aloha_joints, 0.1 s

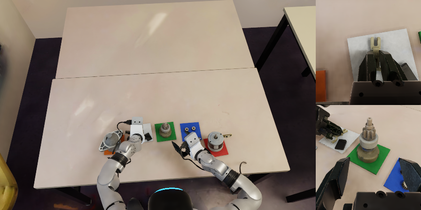R joints -36 -57 43 -16 64 19 -12, 352 -72 98, 76 55 -36, 58 -81 -1, 71. L joints -64 35 -59 32 -93 31 33, 431 109 18, 64 -4 -77, -6 -100 1, 8. Camera -18 41 1085, 48 -2 -88, -5 -100 0
[-1.116, 0.603, -1.028, 0.554, -1.626, 0.547, 0.581, 0.10, -0.620, -1.003, 0.749, -0.287, 1.126, 0.325, -0.207, 0.87]

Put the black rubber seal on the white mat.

[-1.119, 0.601, -1.033, 0.556, -1.625, 0.546, 0.581, 0.00, -0.620, -1.003, 0.749, -0.287, 1.126, 0.325, -0.207, 0.87]
